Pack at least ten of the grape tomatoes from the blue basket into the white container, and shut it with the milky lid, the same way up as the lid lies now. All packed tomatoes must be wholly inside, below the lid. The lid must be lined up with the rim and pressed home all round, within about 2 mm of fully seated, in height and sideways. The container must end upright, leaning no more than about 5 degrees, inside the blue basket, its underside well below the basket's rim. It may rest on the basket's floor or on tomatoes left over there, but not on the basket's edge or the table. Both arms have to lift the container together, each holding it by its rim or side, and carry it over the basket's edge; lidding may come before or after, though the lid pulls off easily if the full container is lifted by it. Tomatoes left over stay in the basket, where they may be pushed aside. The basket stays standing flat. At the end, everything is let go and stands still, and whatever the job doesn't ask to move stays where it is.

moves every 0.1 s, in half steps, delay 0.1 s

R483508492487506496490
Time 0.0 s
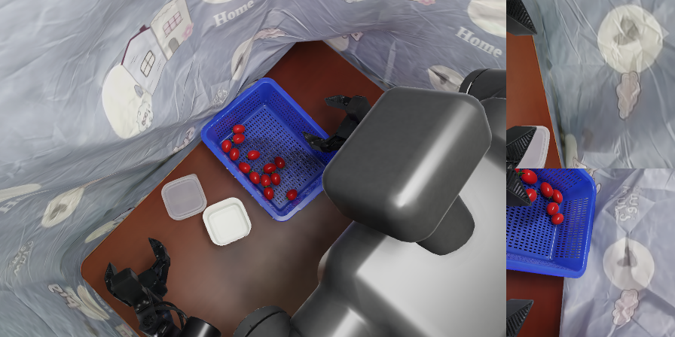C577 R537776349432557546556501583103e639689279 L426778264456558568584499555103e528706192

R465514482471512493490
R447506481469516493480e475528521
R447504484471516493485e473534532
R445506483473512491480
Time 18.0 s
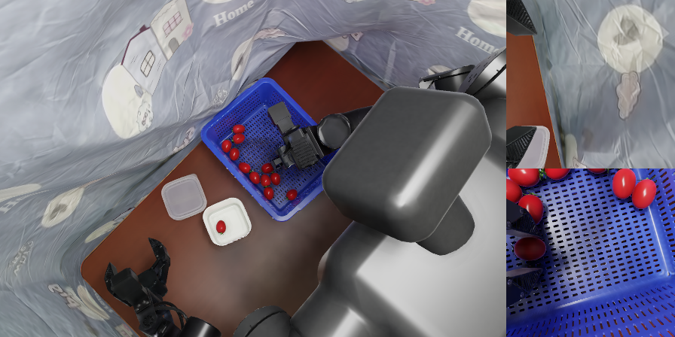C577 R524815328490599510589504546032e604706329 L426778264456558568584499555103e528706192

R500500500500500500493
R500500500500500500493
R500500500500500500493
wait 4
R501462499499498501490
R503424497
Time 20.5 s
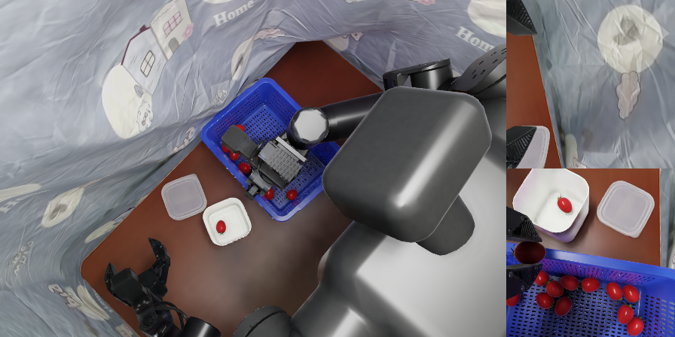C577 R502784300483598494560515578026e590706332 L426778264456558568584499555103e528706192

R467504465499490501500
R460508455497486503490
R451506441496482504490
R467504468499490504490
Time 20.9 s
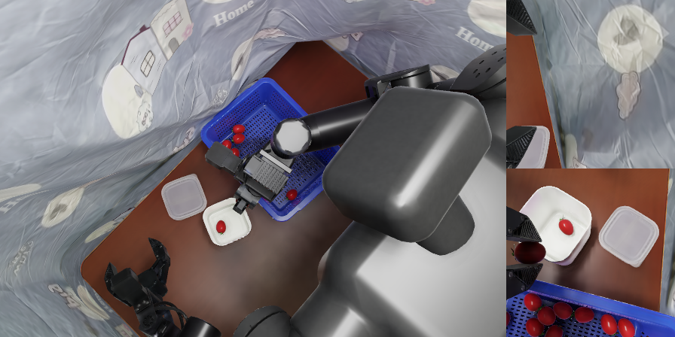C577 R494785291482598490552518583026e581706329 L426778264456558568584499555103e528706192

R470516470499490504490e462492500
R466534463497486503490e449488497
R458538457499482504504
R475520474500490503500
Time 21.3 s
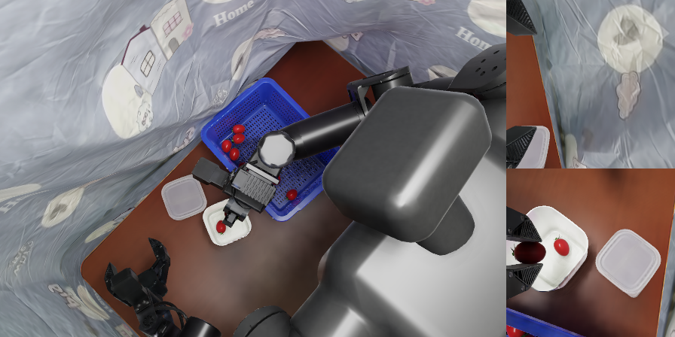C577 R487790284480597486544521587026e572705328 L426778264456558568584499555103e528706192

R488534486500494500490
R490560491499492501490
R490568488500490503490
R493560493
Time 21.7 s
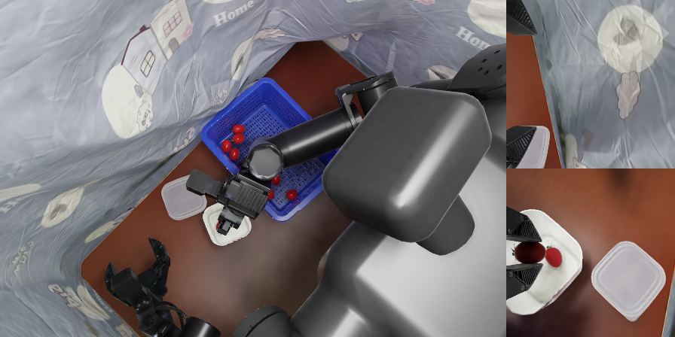C577 R483799280479596484538523590026e565704324 L426778264456558568584499555103e528706192

R497554494e467490483
R500532497501500499514e477492493
R501510501501498499513
R499500499500500500510
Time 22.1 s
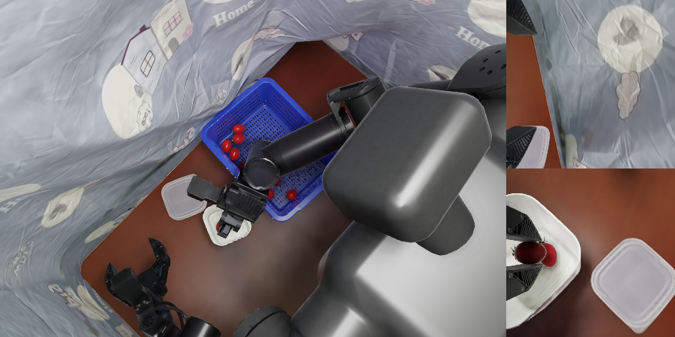C577 R482808279479597485536522590031e561702322 L426778264456558568584499555103e528706192

hold
hold
hold
hold
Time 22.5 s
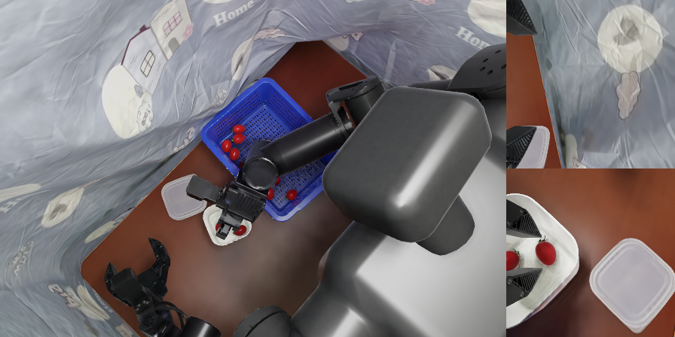C577 R482807279479597485537522590038e561702322 L426778264456558568584499555103e528706192

R504464501
R506428503
R511408521503500500500
R523406532504500498500
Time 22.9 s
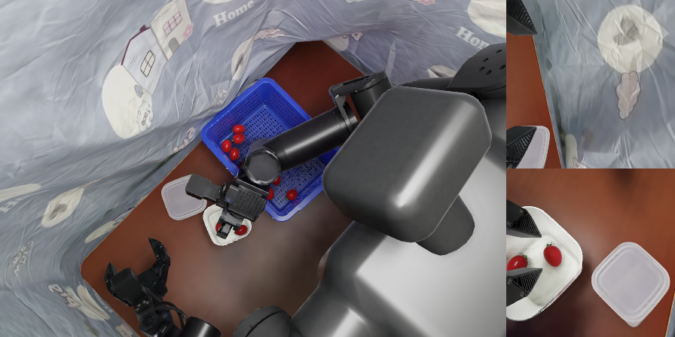C577 R484798280480597486537521591038e564702326 L426778264456558568584499555103e528706192

R529434545504500498500
R534460552503500500500
R538474556504502498500
R541482559506502500509
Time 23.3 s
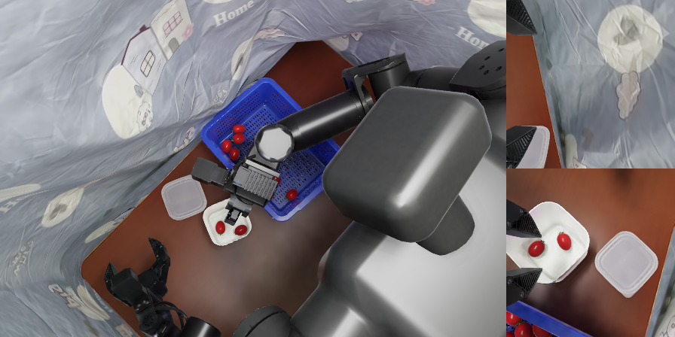C577 R490786289482598489537518591038e572702334 L426778264456558568584499555103e528706192

R541488559506500500509
R545494560506500497506
R542492560504502498508
R544492562504502498506
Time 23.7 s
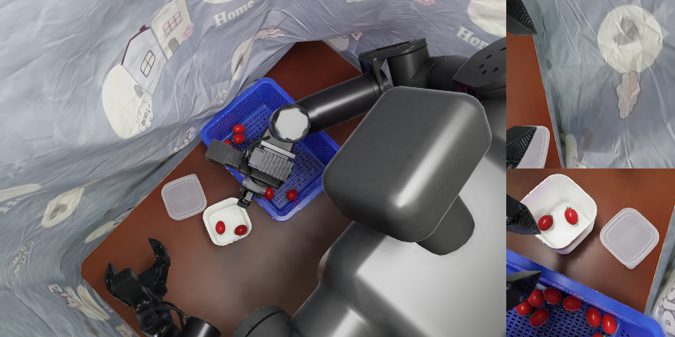C577 R498783300482598492537514592047e581700342 L426778264456558568584499555103e528706192

R544494562506500497500
R542498560506500497505
R543500563
R541502562504502498500
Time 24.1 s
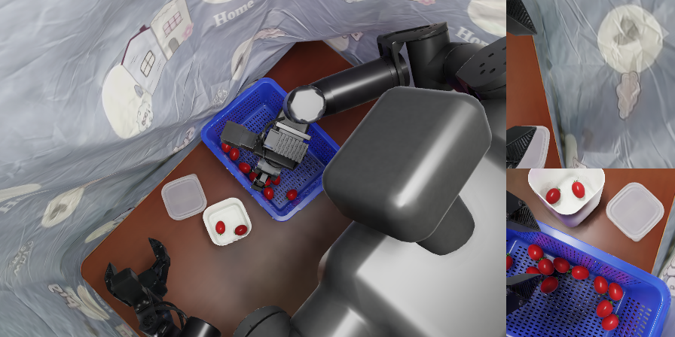C577 R507783312484599495537510592053e589697348 L426778264456558568584499555103e528706192

R535524556507502498500
R527542541
R527546533503500497500
R519532523e510506492
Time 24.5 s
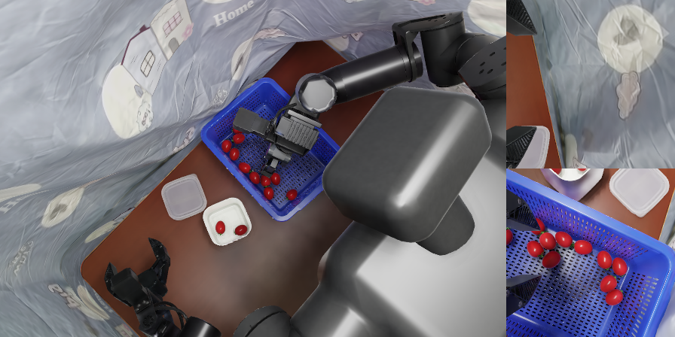C577 R513788321485599498538507592055e594695351 L426778264456558568584499555103e528706192

R509528511e502510489
R500530500
R499528499
R501524499
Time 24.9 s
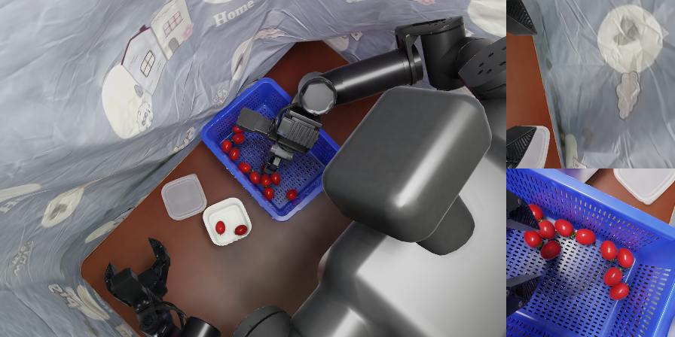C577 R515794324486599499538506592055e594696349 L426778264456558568584499555103e528706192

R500518500
R500516500
R499514499
R500514500
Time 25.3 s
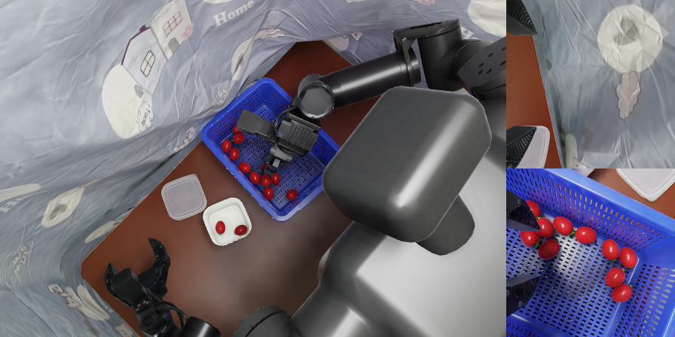C577 R515798324486599499538506592055e593697348 L426778264456558568584499555103e528706192

R500514500
R500512500
R499506499
hold
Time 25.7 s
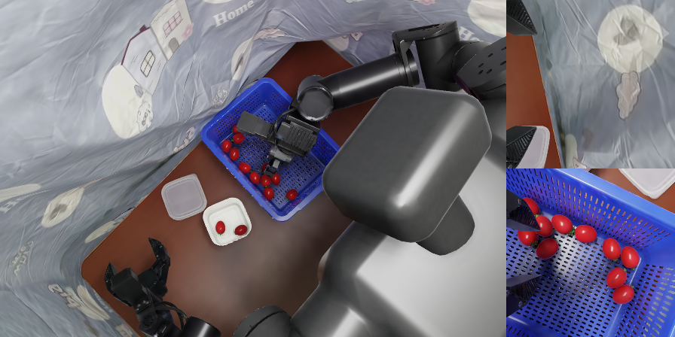C577 R515800324486599499538506592055e593697348 L426778264456558568584499555103e528706192

hold
hold
R494524500
R490542502
R493542502
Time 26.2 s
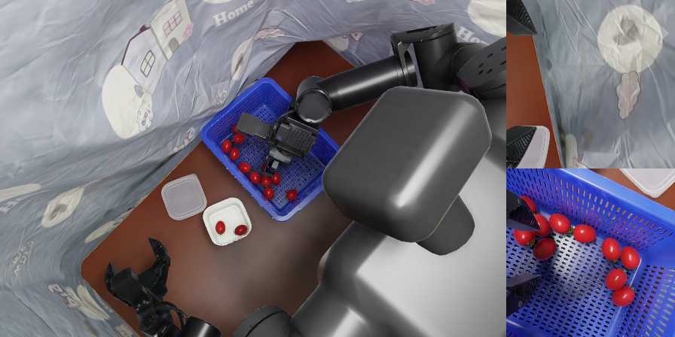C577 R514804324485599499538507592055e591698347 L426778264456558568584499555103e528706192

R492532506
R495528506
R496522507
R497518506
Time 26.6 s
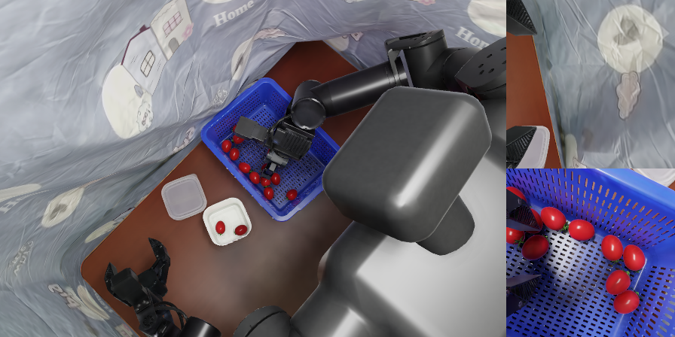C577 R513811324486599499538507592055e588699344 L426778264456558568584499555103e528706192

R496514504
R497508503
R496508504
R497510506
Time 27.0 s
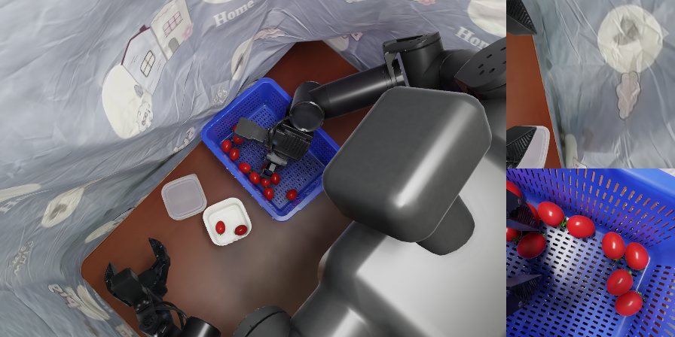C577 R513813325486599499538507592055e586700344 L426778264456558568584499555103e528706192

R497510506
R499508507
R499504504501500499464
R497500503501500499464
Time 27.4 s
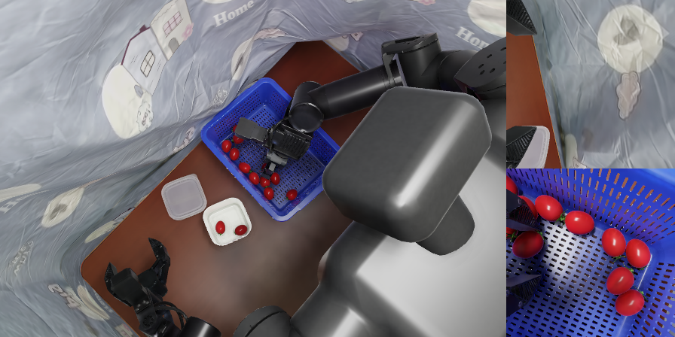C577 R513815325486599499538506592051e586700343 L426778264456558568584499555103e528706192

R496498502500500500473
R497498503501500501489
R499498501501500501489
R501500501500500500489
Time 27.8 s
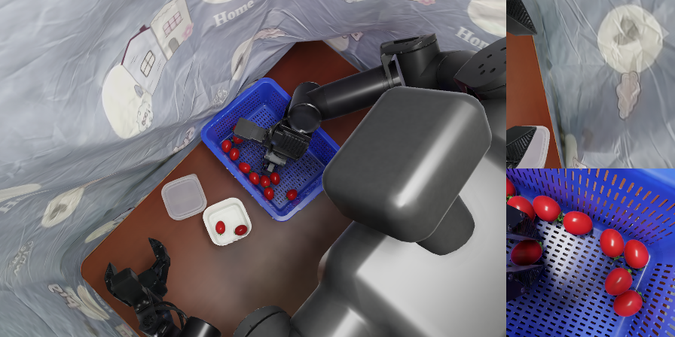C577 R513815325486599499538506592030e585700343 L426778264456558568584499555103e528706192

R503502503
hold
hold
hold
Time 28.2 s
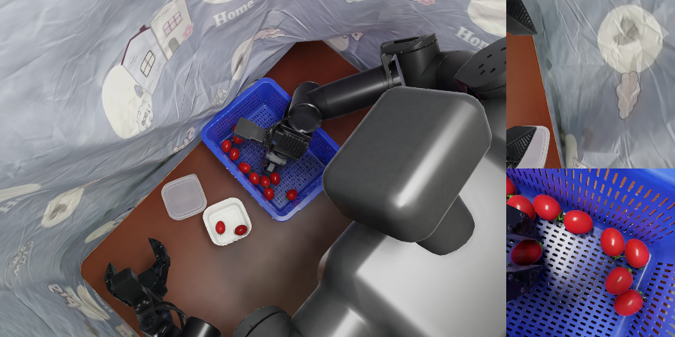C577 R513815325486599499538506592030e586699344 L426778264456558568584499555103e528706192

R506460500
R510420501
R510396504497500503490
R511388499493500505490
R496394480493500505490
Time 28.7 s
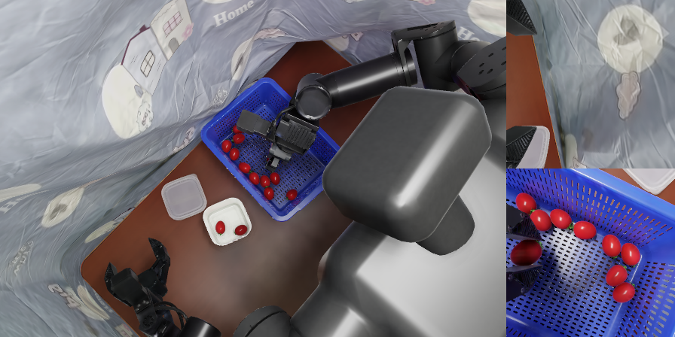C577 R515799325486599497538508592030e592697348 L426778264456558568584499555103e528706192

R481402461496500504490
R466440442496498504490e490518478
R459476441496498504490e474528466
R456492433493500502490
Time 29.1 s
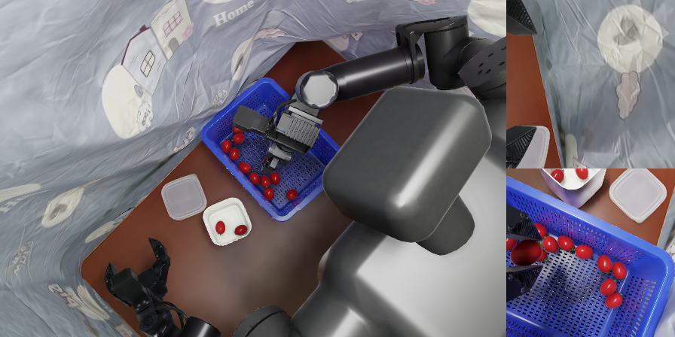C577 R511783317483598495537511592030e595696349 L426778264456558568584499555103e528706192

R471496457
R470500459496500502490
R462506452
R455506437497500503490
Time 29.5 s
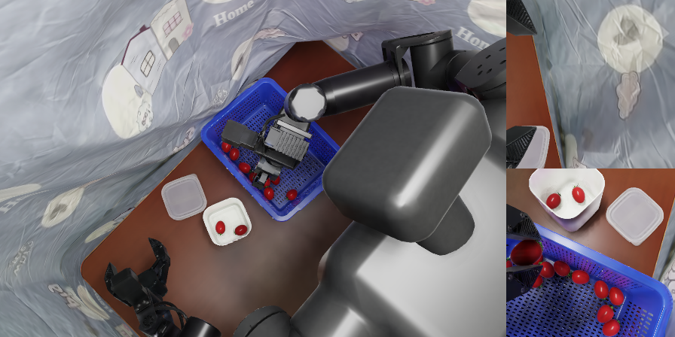C577 R505783308483598492538514592030e589700344 L426778264456558568584499555103e528706192

R468502458
R470506459496500502490
R462510452
R455510437496500502490
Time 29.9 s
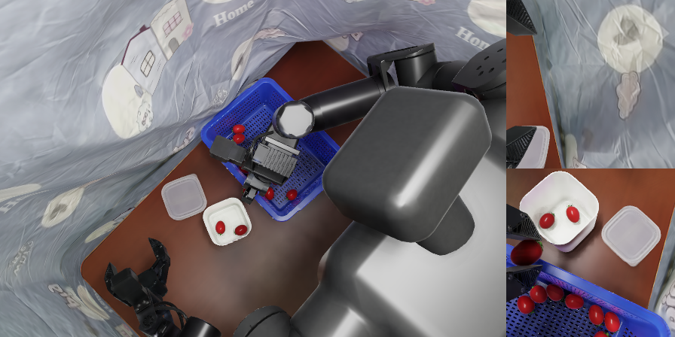C577 R498784298482598490537517591030e582702338 L426778264456558568584499555103e528706192

R468506458
R471518463496500502490
R464532459
R459536450496498502490
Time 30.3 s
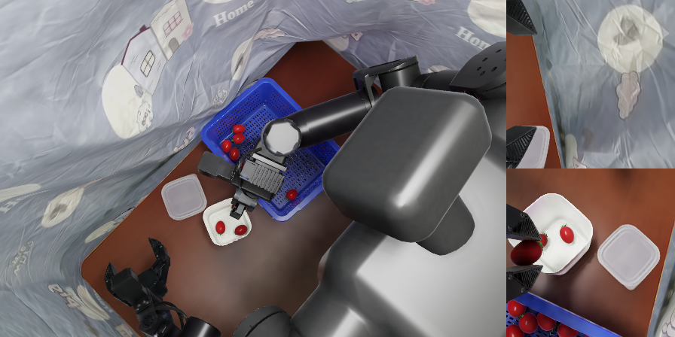C577 R491788289480597487537519591030e575704332 L426778264456558568584499555103e528706192

R473522464
R481536482
R479556484
R479564478499500501490
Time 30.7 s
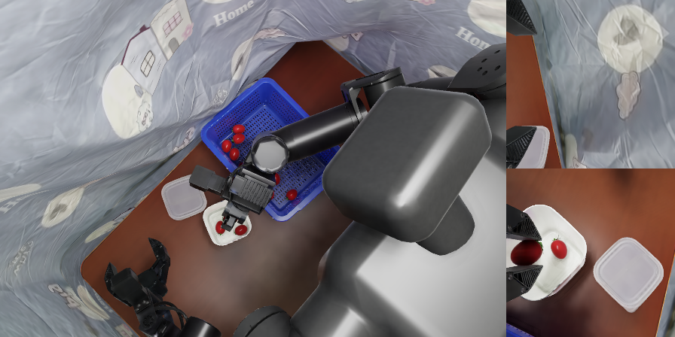C577 R486796282480597485536521591030e569704326 L426778264456558568584499555103e528706192

R487540485
R493536493
R485546492e464488483
R491532495500500500514e471490490
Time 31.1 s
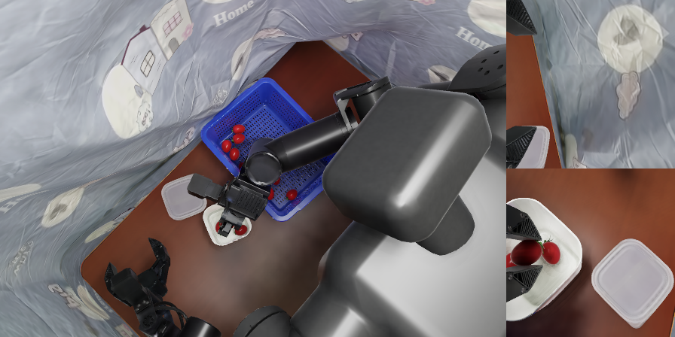C577 R483806279479596484536523590030e563703322 L426778264456558568584499555103e528706192

R497508503501500499511
R496498502500500500508
hold
hold
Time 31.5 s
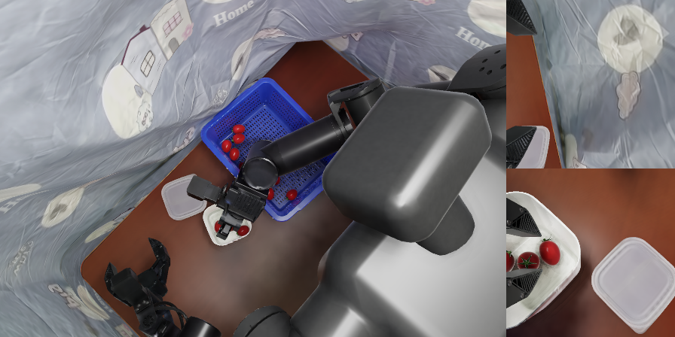C577 R482808279479597484537522590040e560702321 L426778264456558568584499555103e528706192

hold
hold
R507462507
R516424512503498500500
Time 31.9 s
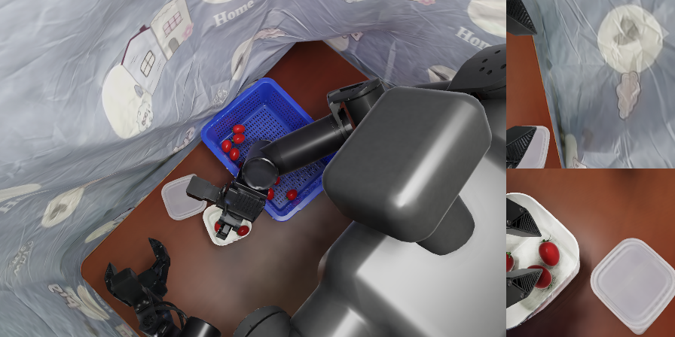C577 R482807279479597485536522591040e561702322 L426778264456558568584499555103e528706192

R531408528506496500500
R543406533507494498500
R549436544507494498500
R547462543506494500500
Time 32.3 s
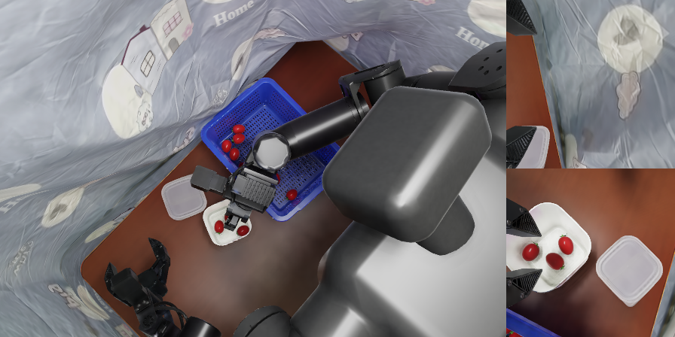C577 R489789285481598488533517593040e570703331 L426778264456558568584499555103e528706192

R555474547506496500500
R535482529
R538492532503498497507
R547492540506496497507
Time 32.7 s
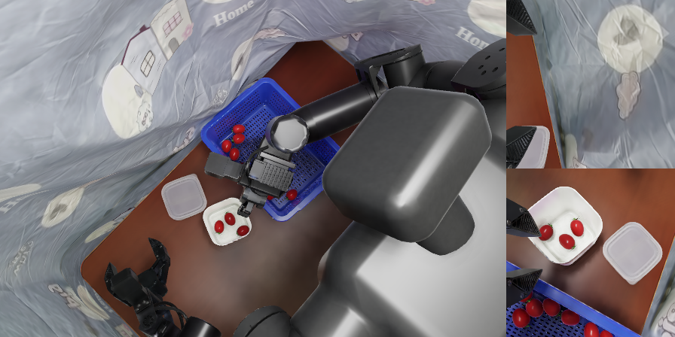C577 R498784293481598491530514594041e579701339 L426778264456558568584499555103e528706192

R556494554507494498505
R538496532
R538498532503498497500
R549498539506496497500
